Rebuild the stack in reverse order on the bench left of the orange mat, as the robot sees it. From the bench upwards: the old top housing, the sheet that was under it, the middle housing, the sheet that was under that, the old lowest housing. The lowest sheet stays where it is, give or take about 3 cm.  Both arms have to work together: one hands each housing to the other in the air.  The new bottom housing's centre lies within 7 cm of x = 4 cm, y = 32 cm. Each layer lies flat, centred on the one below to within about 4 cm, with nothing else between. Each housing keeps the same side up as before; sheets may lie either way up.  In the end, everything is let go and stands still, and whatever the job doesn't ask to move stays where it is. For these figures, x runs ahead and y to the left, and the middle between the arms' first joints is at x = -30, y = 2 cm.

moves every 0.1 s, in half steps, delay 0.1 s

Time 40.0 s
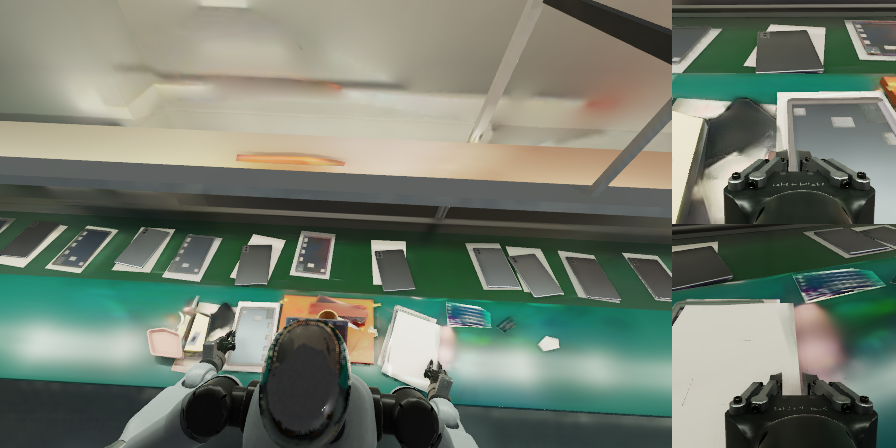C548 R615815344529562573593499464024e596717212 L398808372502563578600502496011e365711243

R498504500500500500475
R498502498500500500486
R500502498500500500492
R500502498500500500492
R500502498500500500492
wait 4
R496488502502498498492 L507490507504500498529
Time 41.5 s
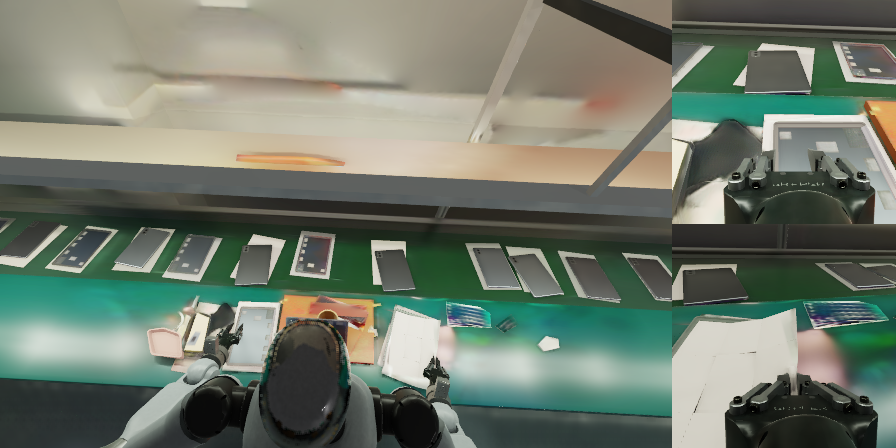C548 R612803346528550582596489474009e596712210 L405799379507557582600497493040e365712244

R467384517522474472492e484454475 L566404567523508484500e509534511
R467386519522474470492e480462478 L568406562521510484500e509540515
R459406540521474466492 L566406563521508486500
R447428563519470462492 L566408563521508486500
R431448590519468460492 L570408562521510486500
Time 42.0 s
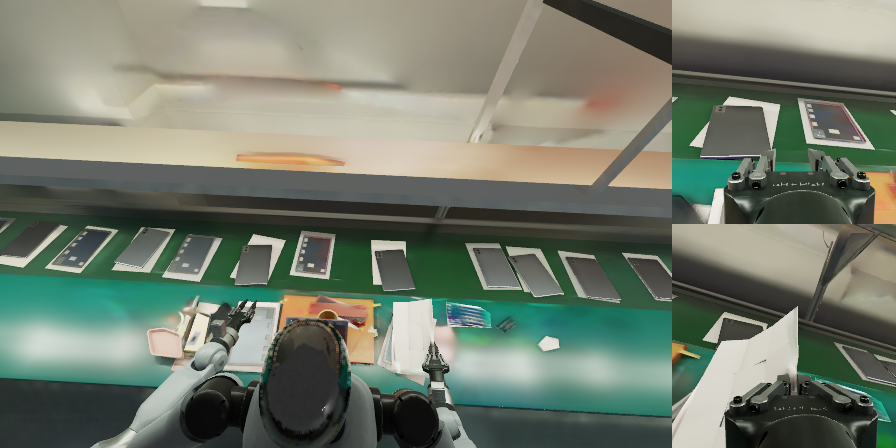C548 R603776354517527595593464494009e595705207 L422775395520538590598486484040e366721249

R425462607519468458492 L568408562523510486500
R421468613519470458492e549586578 L567408560523508486500e514556549
R421466613519470458492e546580586 L565412561521508486500e519562553
R421466613519468458492 L565418557521508484500
R421468613516468456492 L563428553521508484500
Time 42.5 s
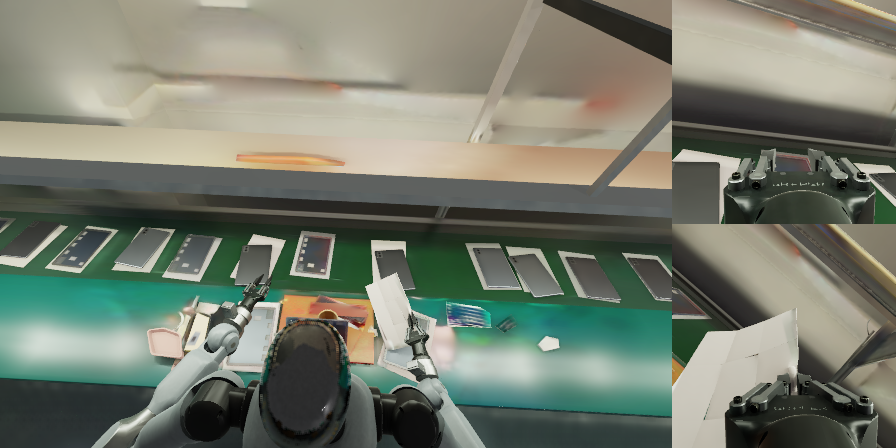C548 R583765381495509600571430510009e607721225 L439751411531517594594478473040e367732262

R423468613516468454492 L562446545515514491500
R423466613518468456492 L562458539514520499500
R425468611518468456492e518554615 L561474531507530513500
R423470607518470456492 L560488525500540526500e475474580
R416468594519470458492 L556496521499544530500
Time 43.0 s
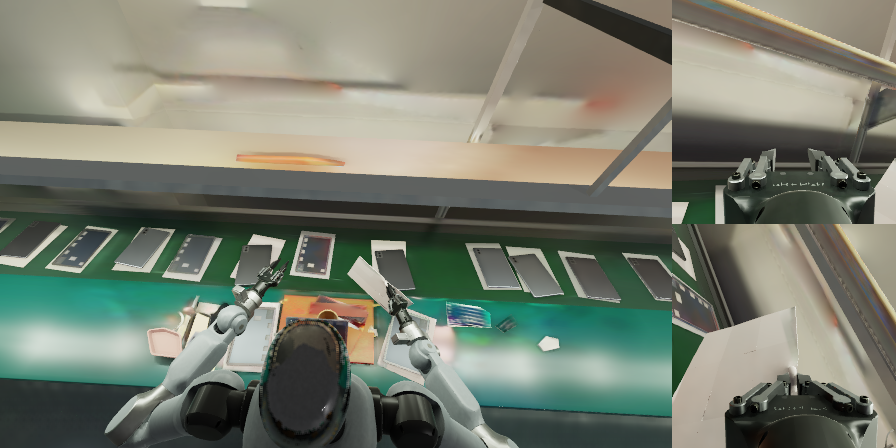C548 R561758409467502594533407514009e615735253 L457739420551507586585482451040e368738279

R405472582517468458492 L554508517498544528500
R395476567508462475492 L553518513498544528500
R388478556497454490492 L551518514501542530500
R383484542494452495492 L551518514501542530500
R378486533496454494492 L553518513498542528500
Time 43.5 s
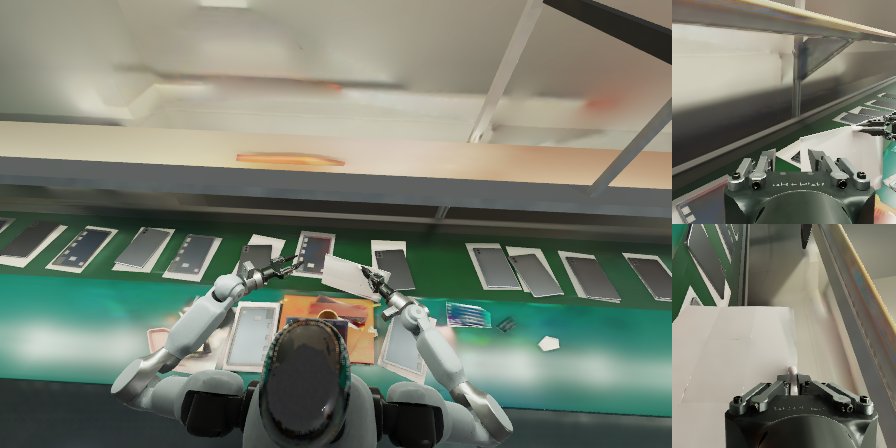C548 R532753426436508576505401514009e613743281 L473741421577525558559502420040e366731302

R380490524496456496492e455522610 L551516514498540526500
R387490520494460497492 L547514514498538524500
R411492518496468496492 L537512513498528520500
R427492514498474498492 L529510512499522516500
R455496512498484498492 L519508506499516510500
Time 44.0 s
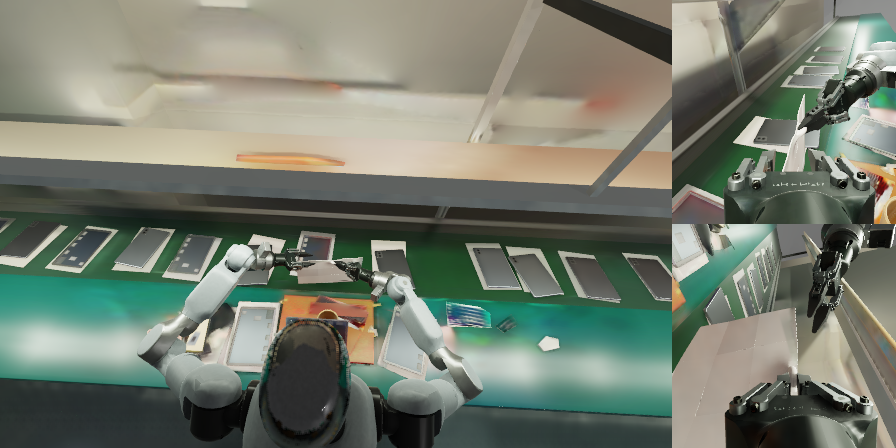C548 R502752429413514548495402519009e604746306 L486744422585544530528511405040e373727325

R473496508498490498492e497480538 L511506509499508506500
R490498505e508482521 L503506506
L502502502e498490504
R504500502
R504498502 L498502504
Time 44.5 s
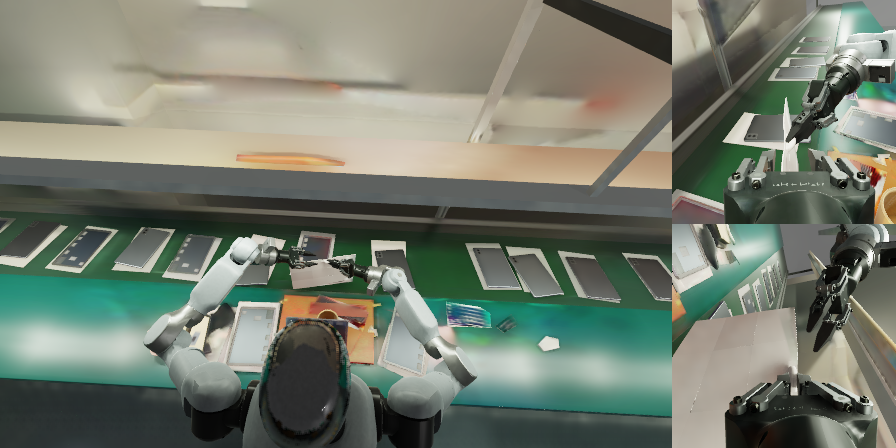C548 R496752430410516541492402520009e602744313 L488745423585548524521511403040e376725331

R504496502
R502498502
hold
hold
hold
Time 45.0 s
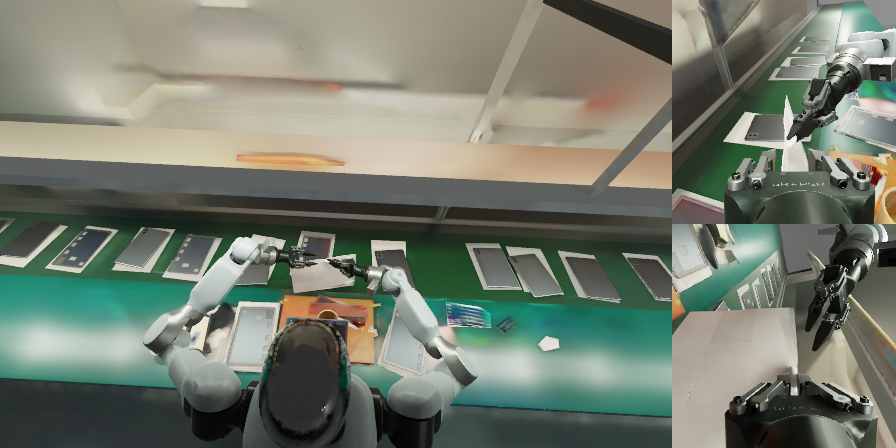C548 R497752430410515542492402520009e602744313 L488745423584548524522511403040e376725331

hold
hold
hold
hold
hold
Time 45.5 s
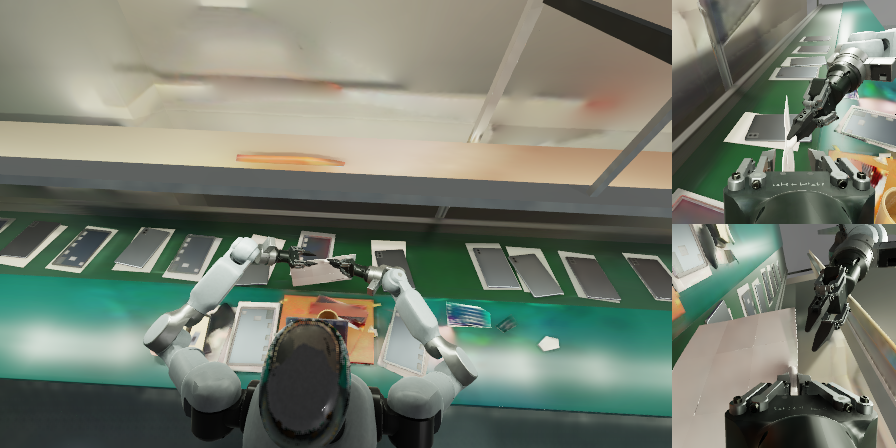C548 R497752430410515542493402520009e602744313 L488745423584548524522511403040e376725331

hold
hold
L508520503
L517538509
L521552508
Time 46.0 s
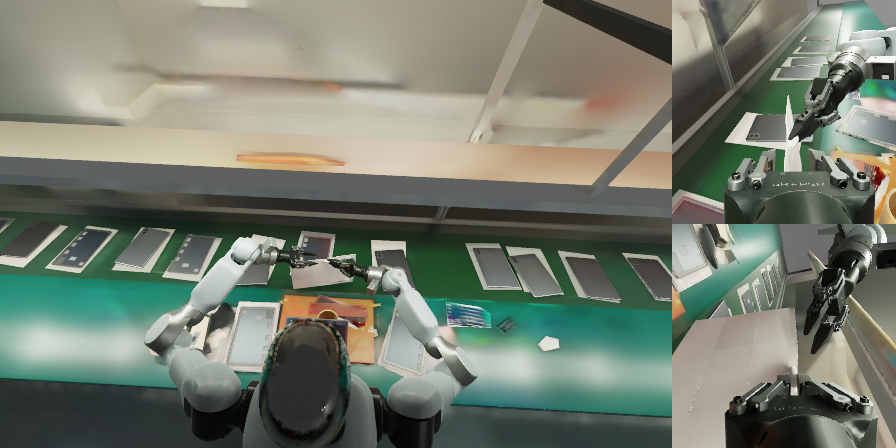C548 R497752430410515542492402520009e602744313 L490748424584548525521512403040e377726332

L519550510
L510530505500500500460
L502512500500500500460
L498500500500500500472
L498500500500500500491
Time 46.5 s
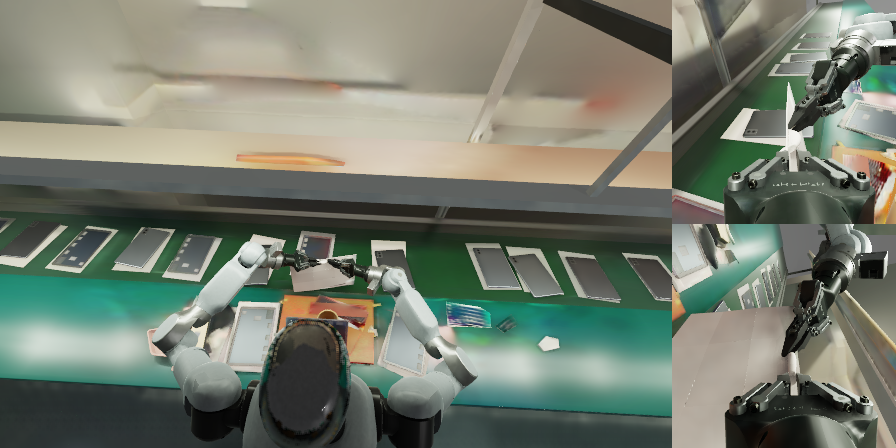C548 R497752430410515541492402520009e602744313 L492755425585547524521512403010e380728333

L498500500500500500491
L498500500500500500491
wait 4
R500500500500500500518
R500500500500500500518
R502500500500500500514
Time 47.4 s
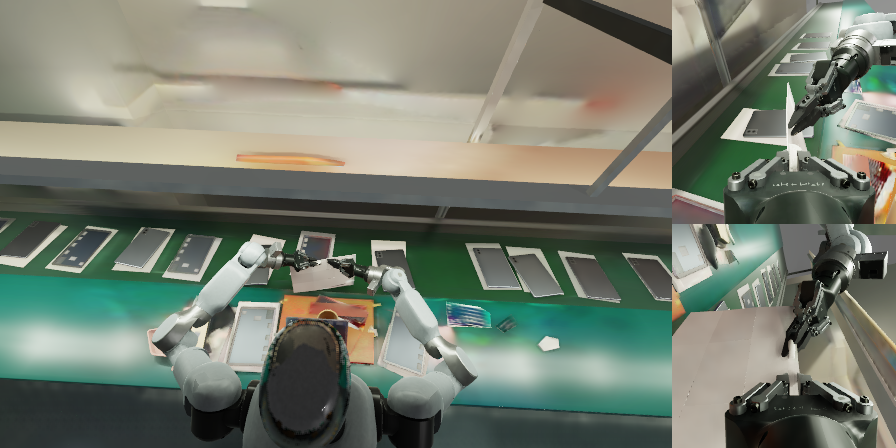C548 R497752430410515541492402520016e602744313 L492755425584548525521512403009e380728333

hold
hold
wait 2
R512498495
R523496490
R553498485493506507484 L492500499498496498492
